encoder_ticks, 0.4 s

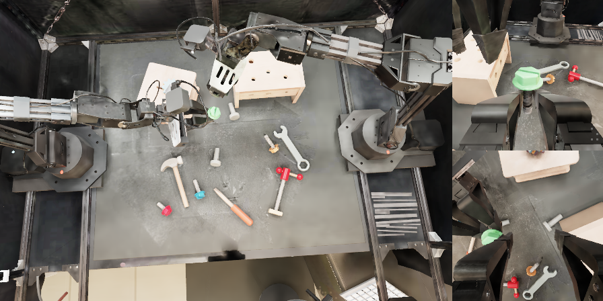R joints -16 11 -14 6 74 11, 114 4 241, -2 34 -94, 90 -41 -17, 47. L joints 5 -13 45 -9 -6 10, 52 31 197, 10 -89 -45, -99 -11 0, 9. Camera -216 2 931, 23 -1 -97, -6 -100 0
1862,2172,1894,2118,2892,2168,47,2103,1903,2561,1950,1982,2166,9

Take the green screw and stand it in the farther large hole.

1857,2138,1916,2134,2937,2183,46,2163,1983,2472,1959,1982,2159,0
